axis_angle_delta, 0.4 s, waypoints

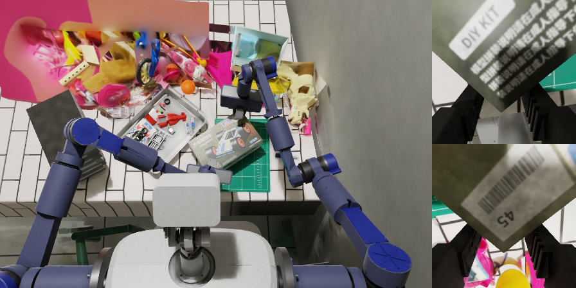R 585 -140 85, -5 1 -100, 18 98 0, 31. L 338 -29 74, 18 -3 -98, -17 -99 0, 26. Camera 78 -44 1317, 29 0 -96, 0 -100 0

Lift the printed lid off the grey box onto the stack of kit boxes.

right position: -2.5 5.8 8.1; rotation: 0.22 0.61 -0.76 26.0; gripper: 2.7
left position: 2.9 13.1 8.6; rotation: -0.02 -0.01 -1.00 20.3; gripper: 2.2
